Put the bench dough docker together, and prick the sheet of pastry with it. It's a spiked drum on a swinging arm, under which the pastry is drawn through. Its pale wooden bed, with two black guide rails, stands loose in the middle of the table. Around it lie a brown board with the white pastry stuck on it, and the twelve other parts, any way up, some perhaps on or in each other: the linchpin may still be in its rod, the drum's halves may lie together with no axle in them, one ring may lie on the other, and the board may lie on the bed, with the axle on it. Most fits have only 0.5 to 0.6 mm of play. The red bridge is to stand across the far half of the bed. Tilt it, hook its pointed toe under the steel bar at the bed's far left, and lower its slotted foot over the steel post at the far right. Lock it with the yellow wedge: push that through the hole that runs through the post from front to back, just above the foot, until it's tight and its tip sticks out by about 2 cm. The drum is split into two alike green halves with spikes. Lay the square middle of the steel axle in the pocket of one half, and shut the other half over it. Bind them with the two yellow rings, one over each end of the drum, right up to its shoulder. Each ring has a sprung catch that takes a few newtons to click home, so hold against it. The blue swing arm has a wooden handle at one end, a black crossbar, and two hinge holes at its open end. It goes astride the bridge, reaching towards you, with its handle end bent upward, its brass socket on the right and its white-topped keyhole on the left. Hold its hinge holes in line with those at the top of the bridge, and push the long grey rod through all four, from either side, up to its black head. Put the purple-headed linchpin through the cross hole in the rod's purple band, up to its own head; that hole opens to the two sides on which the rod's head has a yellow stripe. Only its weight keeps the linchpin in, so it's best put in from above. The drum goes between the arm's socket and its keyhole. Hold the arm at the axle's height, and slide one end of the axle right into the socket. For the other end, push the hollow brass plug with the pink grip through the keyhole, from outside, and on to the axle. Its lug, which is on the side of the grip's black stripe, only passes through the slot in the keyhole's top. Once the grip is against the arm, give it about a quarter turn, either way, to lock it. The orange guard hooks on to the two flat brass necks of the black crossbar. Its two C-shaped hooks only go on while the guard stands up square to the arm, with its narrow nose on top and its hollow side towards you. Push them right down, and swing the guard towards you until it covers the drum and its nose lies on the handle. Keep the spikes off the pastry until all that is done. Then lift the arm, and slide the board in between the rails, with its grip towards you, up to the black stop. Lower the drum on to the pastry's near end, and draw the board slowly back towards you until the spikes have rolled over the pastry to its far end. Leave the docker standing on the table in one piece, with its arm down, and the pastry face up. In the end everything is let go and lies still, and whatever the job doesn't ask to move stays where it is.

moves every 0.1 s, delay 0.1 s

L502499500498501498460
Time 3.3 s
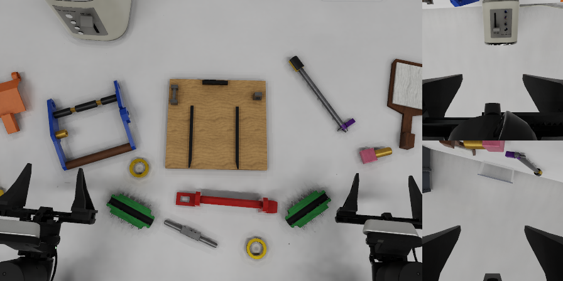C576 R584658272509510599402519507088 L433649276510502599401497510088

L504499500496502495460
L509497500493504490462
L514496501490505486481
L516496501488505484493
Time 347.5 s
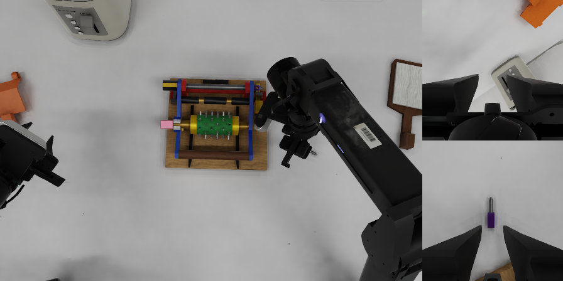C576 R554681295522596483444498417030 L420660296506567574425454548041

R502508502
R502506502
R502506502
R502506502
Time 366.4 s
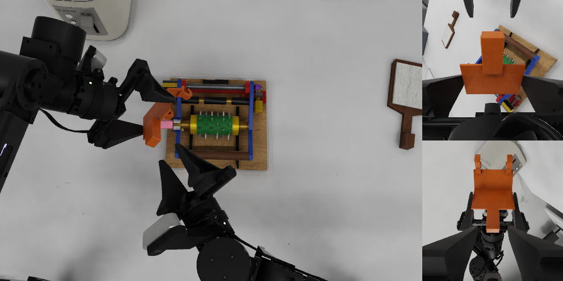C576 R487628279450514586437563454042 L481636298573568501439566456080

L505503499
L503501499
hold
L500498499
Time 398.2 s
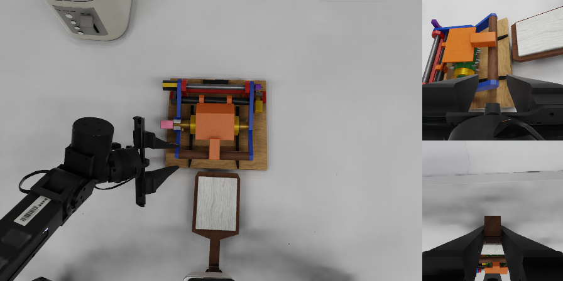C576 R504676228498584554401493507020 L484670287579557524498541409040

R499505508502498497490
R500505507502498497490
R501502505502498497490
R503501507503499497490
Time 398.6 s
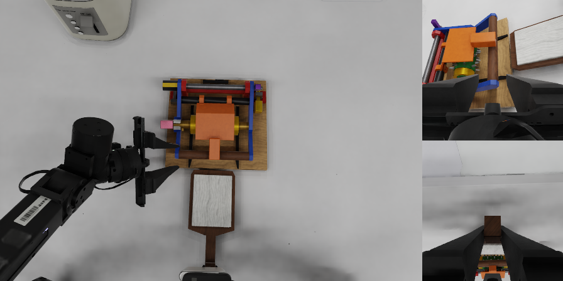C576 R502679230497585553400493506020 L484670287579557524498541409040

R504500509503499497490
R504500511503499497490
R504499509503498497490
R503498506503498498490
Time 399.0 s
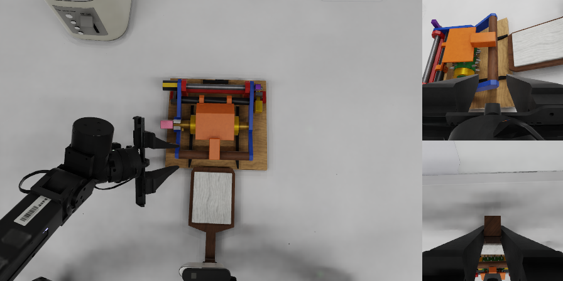C576 R502680231498585553400493507020 L484670287579557524498541409040

R503497504503499498490
R503496504503499498490
R504496504503499498490
R504496504503499498490
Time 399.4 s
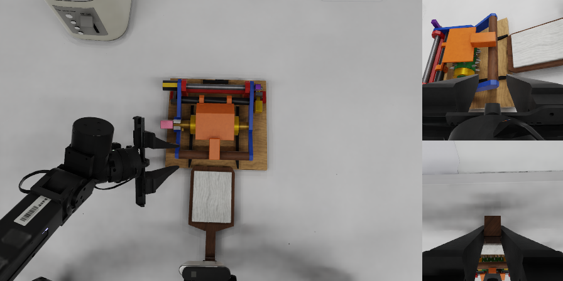C576 R502680232498584553400493506020 L484670287579557524498541409040

R503497504502499498490
R502498503
R501499501
hold
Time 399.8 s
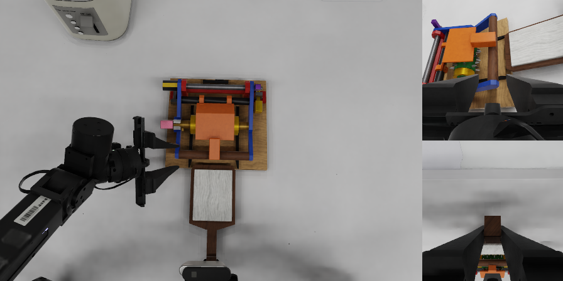C576 R503680233499584555400495505020 L484670287579557524498541409040

hold
hold
L505504502
L510508504
L512510506
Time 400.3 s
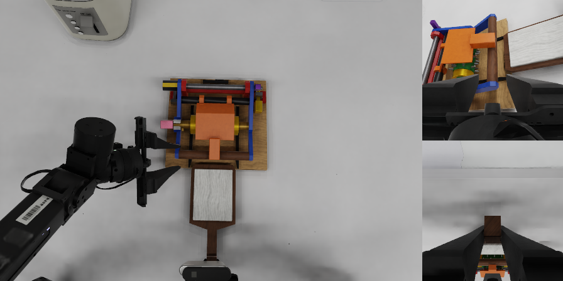C576 R503679233499583555400495505020 L485671286579557523498540408040

L511509507
L509507506
L507506506
L506505505
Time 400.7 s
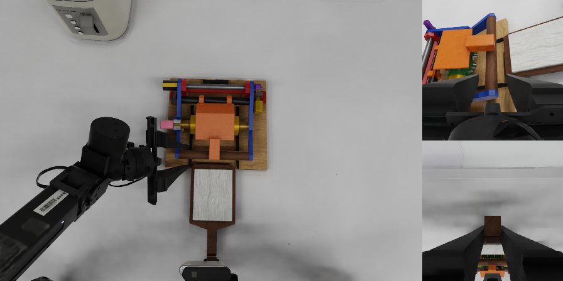C576 R503679233499583555400495505020 L489674288579557523498540408040

L505505505
L505505504
L505505505
L504504504
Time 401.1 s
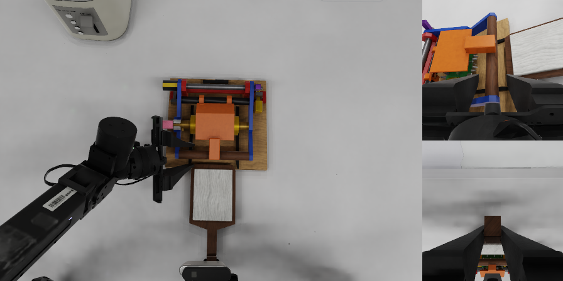C576 R503679233499583555400495505020 L491676288579557523498540408040

L502503503
L500502503
L500502502
L500501502
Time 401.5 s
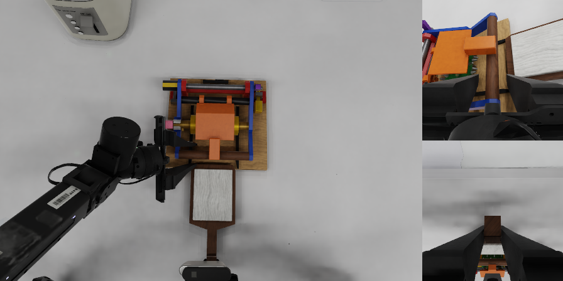C576 R503679233499583555400495505020 L492676289579557523498540409040

L499501502
L499501502
L499501502
hold
L499501501501500500460
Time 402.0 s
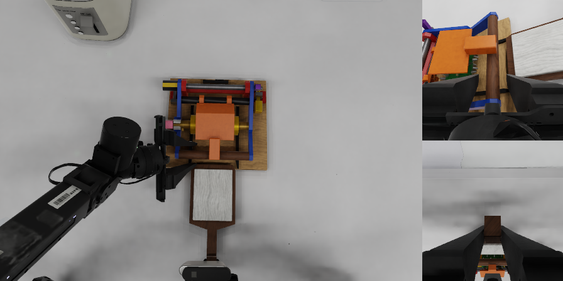C576 R503679233499583555400495505020 L492677289579557524498541409040

L500500500501500500460
L500500500500500501475
L500500501501500501482
L500500500501500500482
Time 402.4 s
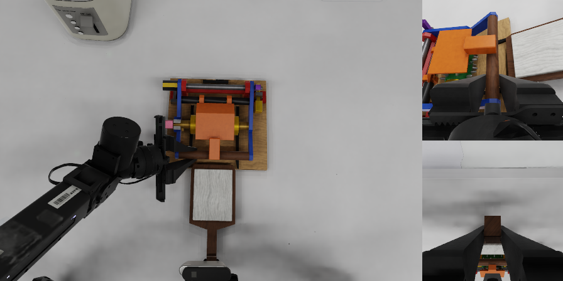C576 R503679233499583555400495505020 L492677289579557524498541409018

L500500500501500500482
hold
hold
hold
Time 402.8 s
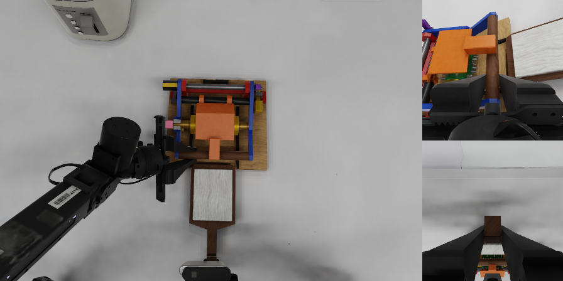C576 R503679233499583555400495505020 L492677289579557524498541409018

hold
R500503501 L500497500498500500490
R500507502 L500494500496500500490
R500509504 L500488499490500500490
R500509506 L500482500486500500490
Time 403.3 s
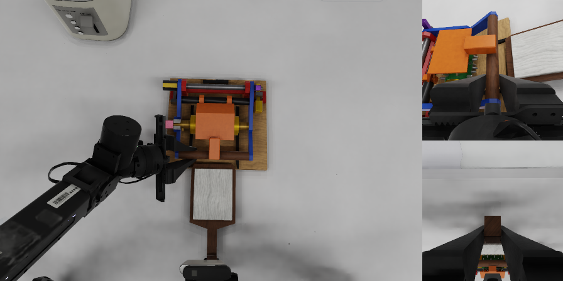C576 R503680233499584555400495505020 L492676289578559522498538407018

R499507509 L500478500484500499490
R499505509 L500479501485500498490
R499503507 L500483502489500498490
R500503505 L501485502491500498490
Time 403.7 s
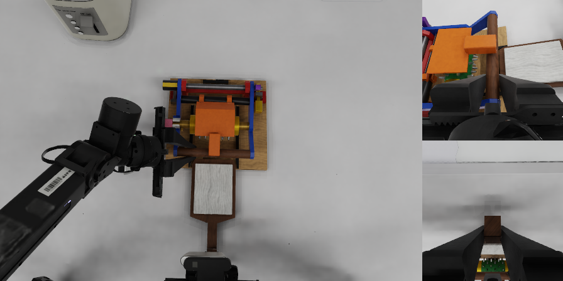C576 R503682236499584555400495505020 L492670289577563511497521402018

R500502505 L501486502492499498490
R500502504 L501487503493499498490
R499502504 L501487503493499498490
R499502503 L501488503494500497490
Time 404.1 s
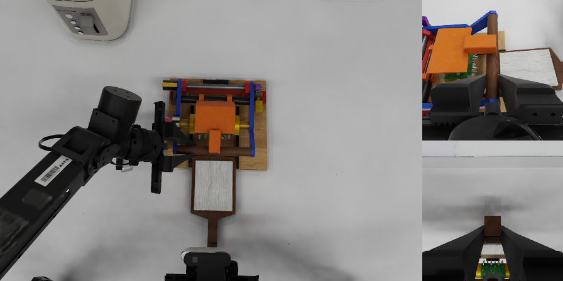C576 R503682238499584555400496505020 L492667289577564505497511401018

R499501502 L500489503494500497490
L501488502494500497490
L501490502496500497490
L501492502498500497490
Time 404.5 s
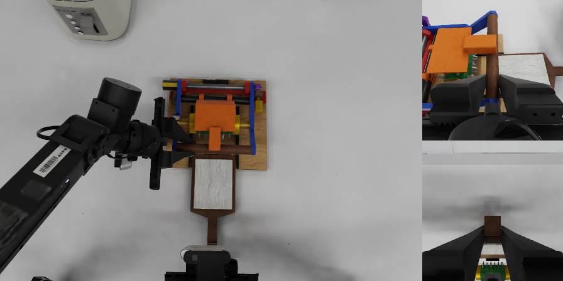C576 R503682239499583555400496505020 L492665289577564501497505400018

L501493501
L501494501
L501494501
L502494501
